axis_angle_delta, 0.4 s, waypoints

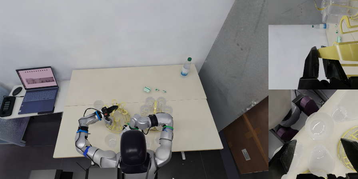R 154 37 150, -30 27 -92, 72 70 -3, 81. L 338 109 223, 42 -91 -3, -2 2 -100, 7. Camera -129 -6 1128, 55 -1 -83, -6 -100 -3

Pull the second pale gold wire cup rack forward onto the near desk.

right position: 0.3 0.5 -1.4; rotation: -0.38 -0.92 0.06 1.8; gripper: 8.2
left position: 0.2 0.5 -0.1; rotation: -0.70 -0.39 0.59 1.7; gripper: 0.0
